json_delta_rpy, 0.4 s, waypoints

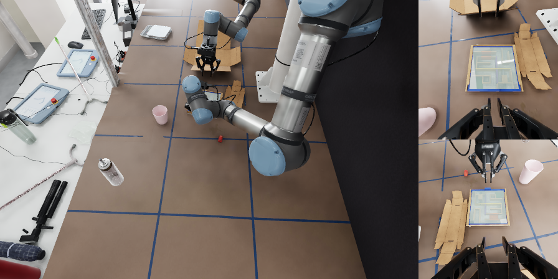R 424 29 112, 7 32 -95, 98 -18 2, 45. L 456 270 59, -6 -34 -94, -98 18 0, 20. Camera 372 1111 1020, 2 -57 -82, -100 -3 -1

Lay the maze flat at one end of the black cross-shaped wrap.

{"right": {"position": {"x": -9.6, "y": 22.9, "z": 3.1}, "rotation": {"roll": 1.2, "pitch": 0.3, "yaw": -0.6}}, "left": {"rotation": {"roll": 0.0, "pitch": 0.0, "yaw": -0.1}, "grip": 0.22}}
